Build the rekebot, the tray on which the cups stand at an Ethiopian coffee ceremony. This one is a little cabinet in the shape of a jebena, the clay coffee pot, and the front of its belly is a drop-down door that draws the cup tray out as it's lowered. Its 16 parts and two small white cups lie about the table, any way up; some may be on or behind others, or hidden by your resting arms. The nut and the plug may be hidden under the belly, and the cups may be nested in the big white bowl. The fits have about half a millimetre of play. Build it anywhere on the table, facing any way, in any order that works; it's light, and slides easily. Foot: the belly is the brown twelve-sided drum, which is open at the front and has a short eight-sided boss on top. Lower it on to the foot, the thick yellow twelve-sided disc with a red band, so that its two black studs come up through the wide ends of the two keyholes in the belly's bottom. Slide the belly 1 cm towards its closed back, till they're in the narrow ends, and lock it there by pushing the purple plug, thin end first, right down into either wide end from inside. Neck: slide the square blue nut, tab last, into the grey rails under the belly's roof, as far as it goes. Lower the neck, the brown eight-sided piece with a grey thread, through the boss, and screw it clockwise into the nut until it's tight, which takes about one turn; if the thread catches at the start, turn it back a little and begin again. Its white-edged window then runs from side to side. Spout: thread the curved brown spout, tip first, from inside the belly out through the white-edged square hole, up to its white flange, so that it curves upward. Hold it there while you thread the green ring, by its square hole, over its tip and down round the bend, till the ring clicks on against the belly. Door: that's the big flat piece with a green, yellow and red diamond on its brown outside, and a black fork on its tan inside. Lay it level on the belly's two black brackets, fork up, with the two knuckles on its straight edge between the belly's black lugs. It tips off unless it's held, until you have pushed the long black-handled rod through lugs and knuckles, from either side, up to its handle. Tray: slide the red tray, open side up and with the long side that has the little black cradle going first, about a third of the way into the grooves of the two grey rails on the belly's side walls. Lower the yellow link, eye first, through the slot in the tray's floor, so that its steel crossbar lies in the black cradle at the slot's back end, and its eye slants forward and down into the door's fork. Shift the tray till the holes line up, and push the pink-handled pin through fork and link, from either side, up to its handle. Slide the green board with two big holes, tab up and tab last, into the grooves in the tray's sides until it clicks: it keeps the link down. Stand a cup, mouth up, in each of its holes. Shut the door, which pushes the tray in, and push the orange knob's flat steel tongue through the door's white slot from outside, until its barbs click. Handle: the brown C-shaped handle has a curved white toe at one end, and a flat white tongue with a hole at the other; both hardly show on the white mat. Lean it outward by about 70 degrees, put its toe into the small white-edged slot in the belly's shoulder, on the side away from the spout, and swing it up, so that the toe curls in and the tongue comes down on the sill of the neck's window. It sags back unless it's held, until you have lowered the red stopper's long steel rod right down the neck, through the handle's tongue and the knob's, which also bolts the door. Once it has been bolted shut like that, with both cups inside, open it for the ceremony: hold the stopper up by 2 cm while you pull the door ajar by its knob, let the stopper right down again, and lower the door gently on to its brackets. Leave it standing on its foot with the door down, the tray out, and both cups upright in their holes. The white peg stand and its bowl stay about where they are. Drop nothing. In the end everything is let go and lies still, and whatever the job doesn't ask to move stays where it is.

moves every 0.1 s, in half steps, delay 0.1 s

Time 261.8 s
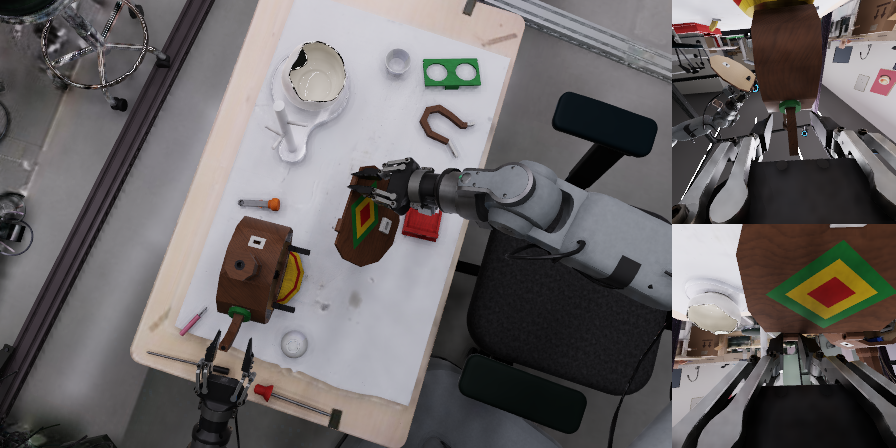C582 R506713299424561522468493405022e641655238 L457721232525472593403499526052e477722082

L498502489
L496504482
L495506480
L495504484
L496502486
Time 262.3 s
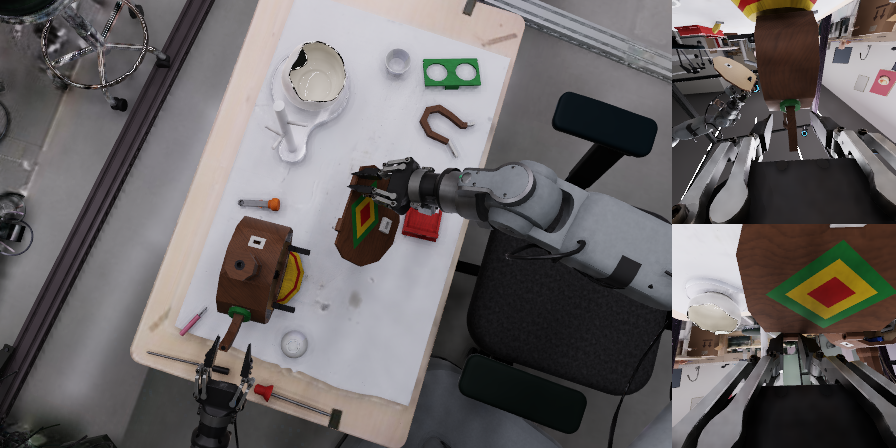C582 R506713300424561522468493406022e641655238 L456722230525473593403500526052e477722080

L495502484
L495502484
L495502489
L499500494500500500474e511506503
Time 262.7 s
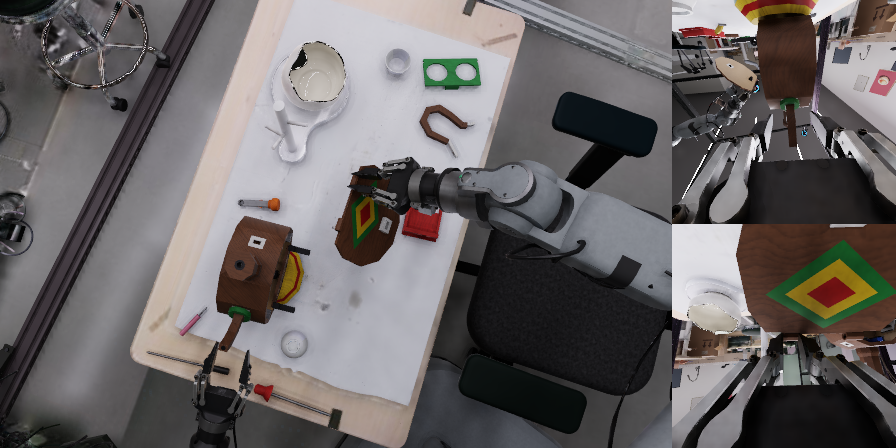C582 R506713300424561522468493406022e641655238 L456723227525473593403500526052e478721078

L499500498500500500474e512506504
L500498500502500499482
L500500500500500500495
hold
